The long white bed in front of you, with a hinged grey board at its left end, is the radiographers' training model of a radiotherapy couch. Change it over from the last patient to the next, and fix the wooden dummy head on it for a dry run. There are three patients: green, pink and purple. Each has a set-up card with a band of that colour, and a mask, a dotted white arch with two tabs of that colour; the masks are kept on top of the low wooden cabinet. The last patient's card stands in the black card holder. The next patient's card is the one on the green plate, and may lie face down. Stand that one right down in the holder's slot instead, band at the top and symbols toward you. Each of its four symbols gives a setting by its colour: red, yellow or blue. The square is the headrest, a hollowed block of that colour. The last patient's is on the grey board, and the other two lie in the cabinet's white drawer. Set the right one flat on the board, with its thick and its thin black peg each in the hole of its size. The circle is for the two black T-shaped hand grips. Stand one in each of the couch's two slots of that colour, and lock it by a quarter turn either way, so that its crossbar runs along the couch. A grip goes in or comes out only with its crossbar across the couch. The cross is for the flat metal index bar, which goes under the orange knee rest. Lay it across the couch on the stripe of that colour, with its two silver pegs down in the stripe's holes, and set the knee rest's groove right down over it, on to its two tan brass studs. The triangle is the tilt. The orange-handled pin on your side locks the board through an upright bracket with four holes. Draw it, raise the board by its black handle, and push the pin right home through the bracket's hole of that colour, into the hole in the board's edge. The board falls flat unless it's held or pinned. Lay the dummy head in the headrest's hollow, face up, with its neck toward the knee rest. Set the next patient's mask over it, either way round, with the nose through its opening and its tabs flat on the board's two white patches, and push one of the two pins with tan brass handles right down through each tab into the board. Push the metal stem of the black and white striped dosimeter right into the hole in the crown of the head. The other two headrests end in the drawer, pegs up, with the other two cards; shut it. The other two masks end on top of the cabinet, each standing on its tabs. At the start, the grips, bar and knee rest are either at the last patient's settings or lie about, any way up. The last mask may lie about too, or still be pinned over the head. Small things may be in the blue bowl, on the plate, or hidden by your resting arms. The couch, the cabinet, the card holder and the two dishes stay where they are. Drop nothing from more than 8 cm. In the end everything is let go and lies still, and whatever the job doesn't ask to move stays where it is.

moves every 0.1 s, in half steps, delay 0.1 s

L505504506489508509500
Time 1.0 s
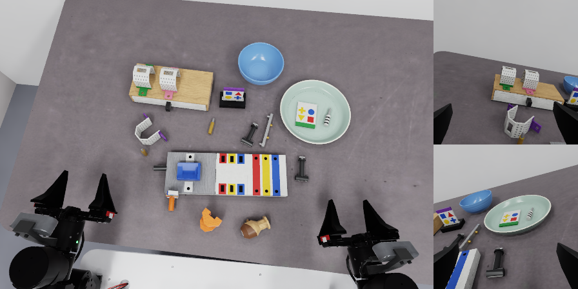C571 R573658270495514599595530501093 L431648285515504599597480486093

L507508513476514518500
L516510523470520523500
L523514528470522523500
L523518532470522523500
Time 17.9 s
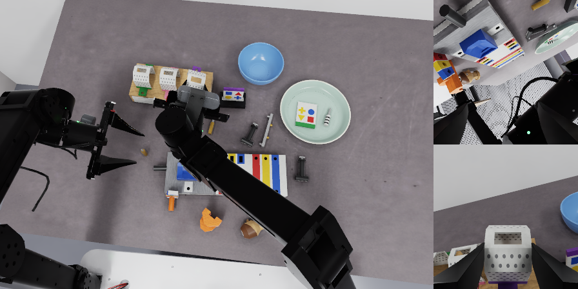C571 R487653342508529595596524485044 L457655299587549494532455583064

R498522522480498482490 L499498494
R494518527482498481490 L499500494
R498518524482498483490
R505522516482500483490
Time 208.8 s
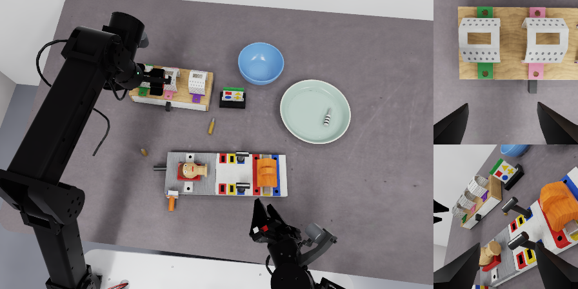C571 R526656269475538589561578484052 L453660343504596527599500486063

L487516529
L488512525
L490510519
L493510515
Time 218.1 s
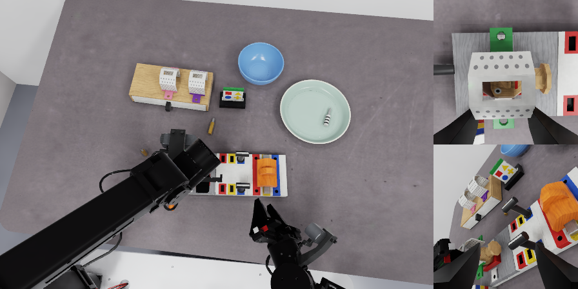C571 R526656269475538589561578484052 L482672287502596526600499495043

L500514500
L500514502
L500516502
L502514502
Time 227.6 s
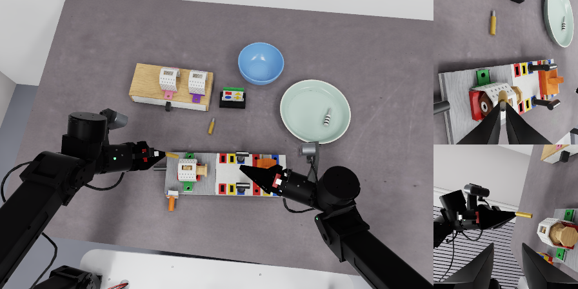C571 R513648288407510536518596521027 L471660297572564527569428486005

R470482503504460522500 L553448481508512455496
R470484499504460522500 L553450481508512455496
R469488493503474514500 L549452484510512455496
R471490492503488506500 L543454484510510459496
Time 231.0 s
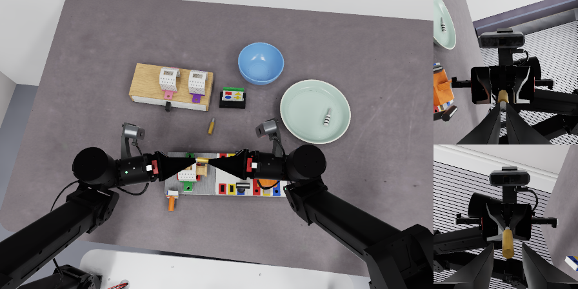C571 R497644290400495508497597525027 L490645290599499517503404473005

R484498505
R486498503
R492498505500500502474
R496498504500500502474
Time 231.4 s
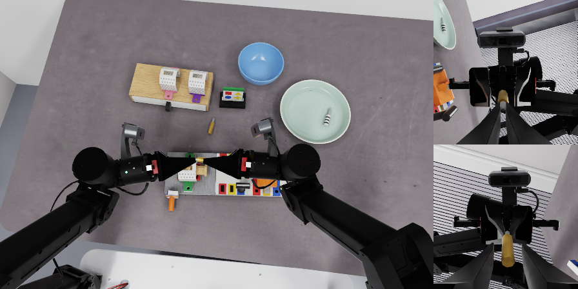C571 R494644290400495508497597525020 L490645290599499517503404473005

R498498502500502500488
R498498502500502500491
R500498502500502500491
R500498502500502500491
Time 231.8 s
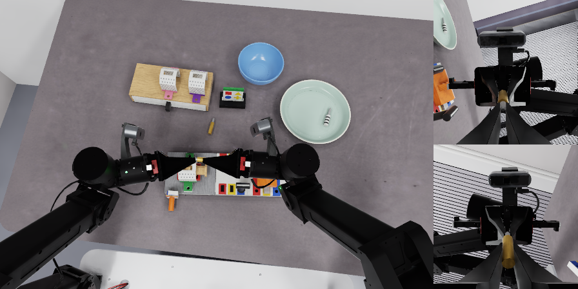C571 R494644290400495508497597525010 L490645290598499517504404473005

hold
hold
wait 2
L502500498500500500514
L502500498500500500514
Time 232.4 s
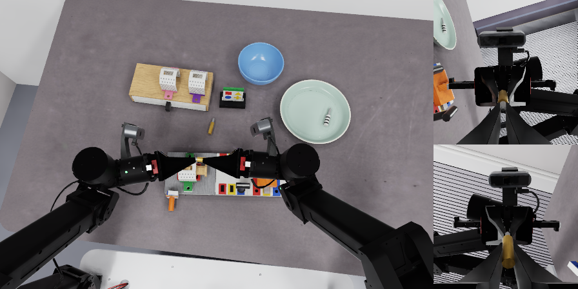C571 R494644290400495508497597525010 L490645290598499517504404473006

L502502500500500500510
R500500496 L500504500
R500500496
R500500496
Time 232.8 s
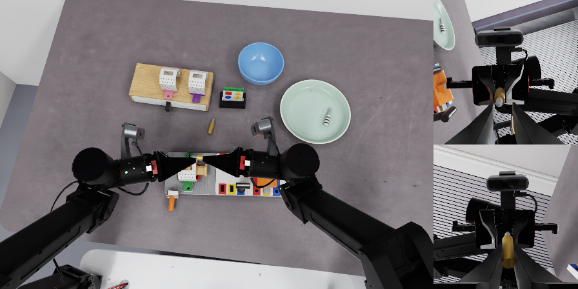C571 R494644291401495510497597525010 L490644290599498517503404472017

hold
L480504498
L457502494
R500494498499500492491 L447500491
R500490496496502482491 L447498489
R498490498494504476491 L465500511497492506500
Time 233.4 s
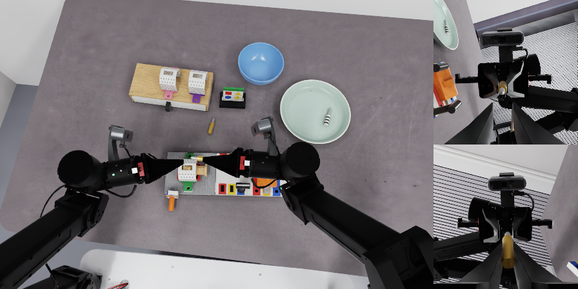C571 R494643291400498509500597524010 L482644289598498518504404472017

R496498498492506475491 L481500534497482514500
R494504499489508471491 L482504550496476522500
R492502499491508469491 L477508552496474526500
R490506497491510465491 L468510549494476529500
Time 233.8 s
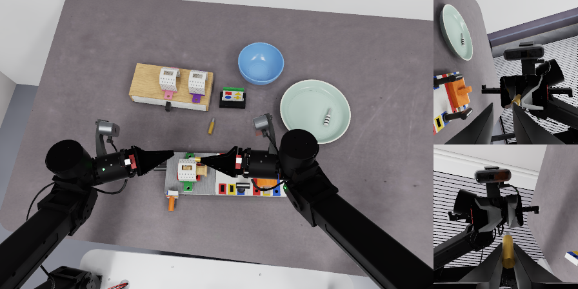C571 R493641290402514512516597518010 L478644295596508528515404475017

R488514495489510461491 L464510547495478531500
R487522491488510459491 L462510544495482533500
R487526491488510457491 L459510538495486535500
R489530493488510457491 L455510534493490537500
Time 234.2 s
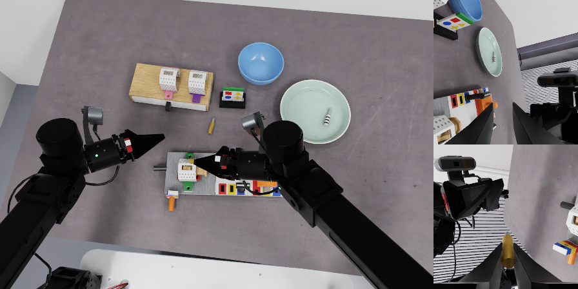C571 R489642289409538515540591509010 L472644304588527540536409481017

R491530493488510457491 L451512532489492539500
R493538493488512457491 L448512527487496539500
R491538493488512457491 L446512521487500539500
R493540495486512457491 L447512511487504539500
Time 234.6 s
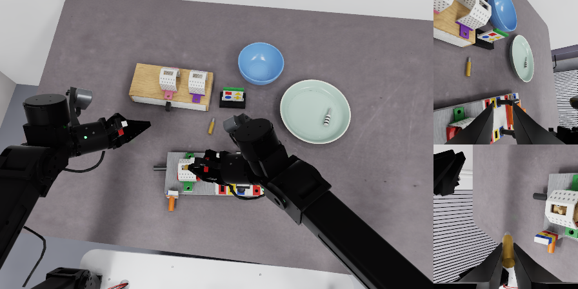C571 R486647287425564516565576499010 L461645311575552541560421490017

R495542494486512457491 L448510505485508539500
R497546492486512457491 L449510496483512538500
R499546492486512457491 L451510490481514536500
R501544494486512457491 L454510480481516534500
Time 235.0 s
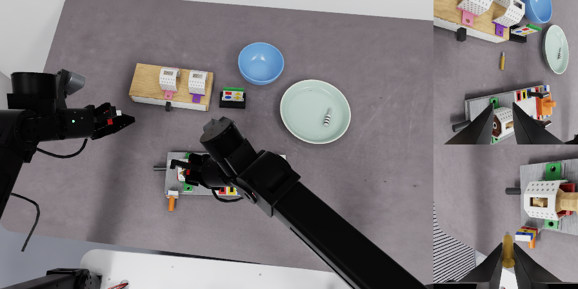C571 R483654285442580513580559491010 L453645313564569532575434492017

R504544496488512455491 L455508472479518532500
R505544493488512455491 L461508463478522528500
R509546491488514455491 L466508457476524526500
R511546493486514455491 L479506468483516516500
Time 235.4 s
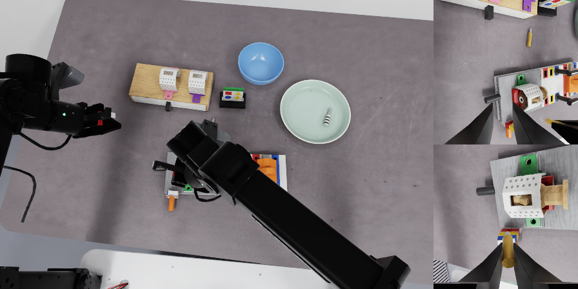C571 R481661284465593509592536482010 L445646308552584516585449489017

R513544493488512457491 L490502483493506507500
R515534493491508469491 L497500494
R516528495494508472491
R512522499494508474491
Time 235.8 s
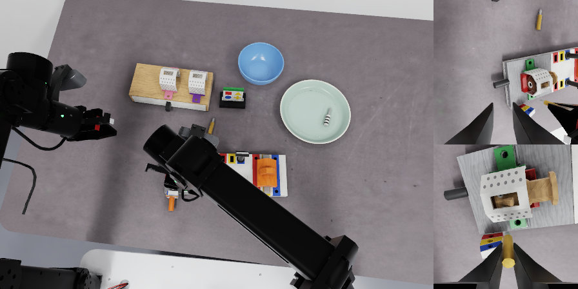C571 R481668284487599504596514474010 L444647306549587510587453487017

R514526497494506474491
R516524495494506476491
R514516497496504480491
R514516497499504486491
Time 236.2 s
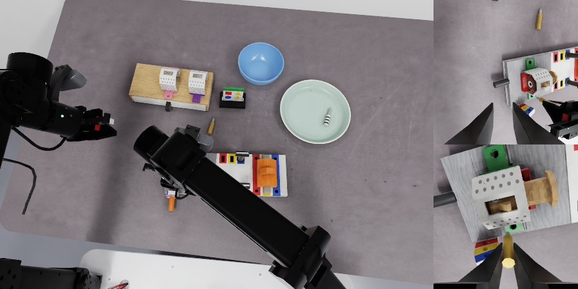C571 R480671283496600501596504472010 L444647305549587509587453487017

R512518495499502490491
R510518495499502492491
R506510499
R508506499
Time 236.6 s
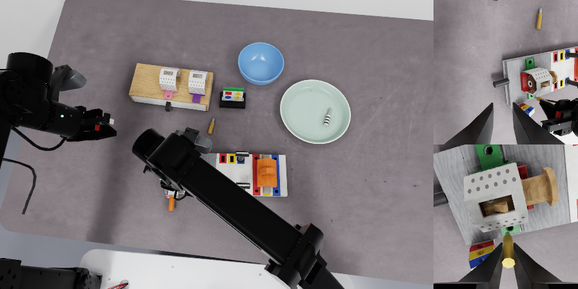C571 R481674282500600499596500471010 L444647305549587509587453487017

R508504501
R508504501
R508504501
R508504501
R508504499
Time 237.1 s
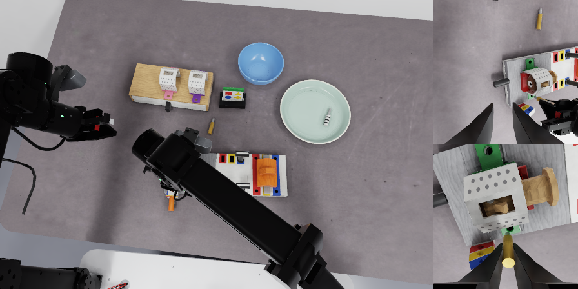C571 R481674283500600500596500471010 L444647305549587509587453488017

R506502499
R504502500
hold
hold
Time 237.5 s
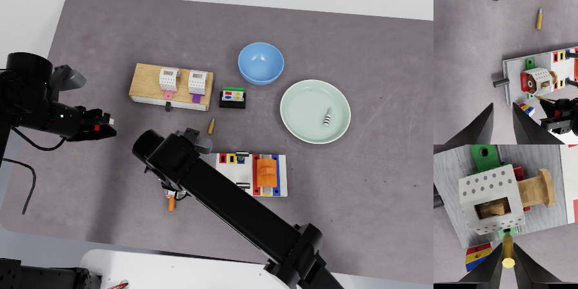C571 R482674283502600500596498470010 L444647305549587509587453488017

hold
R500500498
R498502496
R498506496
R500510498
R498510500
R496508502
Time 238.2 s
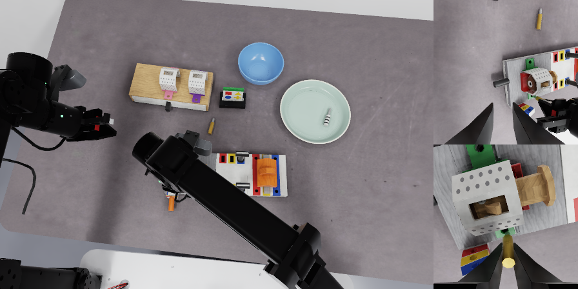C571 R482676282503600499596497471010 L444647305549587509587453488017

R496510502
R496514502
R496518502
R500500500
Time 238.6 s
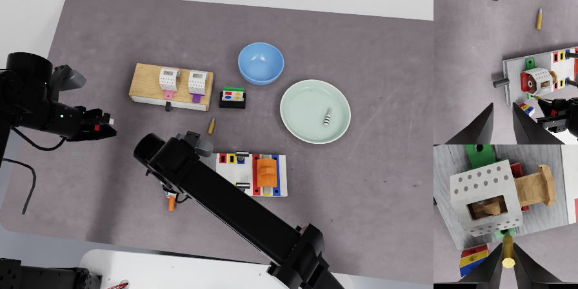C571 R482677282502600500596498470010 L444647305549587509587453488017

hold
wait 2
R500494500
R500484500
R498486500
